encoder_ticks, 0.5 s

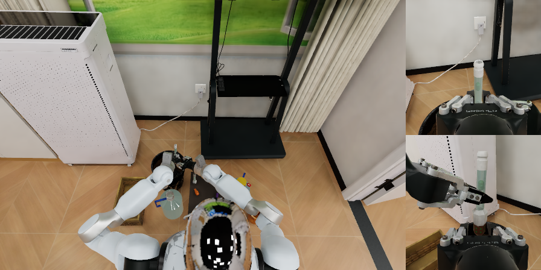R joints -25 79 -30 69 42 -18 -9, 614 210 403, 50 78 -38, 81 -58 -12, 37. L joints 36 -43 14 -106 -71 31 -41, 631 200 460, 84 -8 -53, -12 -99 -4, 15. Camera -104 36 1549, 63 0 -78, 4 -100 2
1762,2948,1704,2836,2527,1844,1951,37,2459,1554,2202,841,1238,2399,1583,15

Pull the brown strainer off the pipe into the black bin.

1766,2947,1698,2832,2528,1844,1953,10,2427,1576,2246,842,1214,2373,1574,0
